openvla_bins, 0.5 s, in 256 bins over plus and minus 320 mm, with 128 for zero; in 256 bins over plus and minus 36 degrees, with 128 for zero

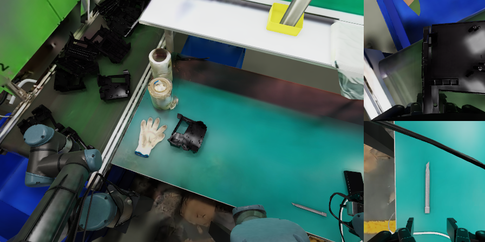R 612 353 673, 7 42 90, 31 -87 38, 54. L -467 169 863, 0 40 92, -70 -65 28, 28. Camera 915, 0 -39 -92

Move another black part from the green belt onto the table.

128 128 128 128 128 128 156 128 115 99 128 128 128 1
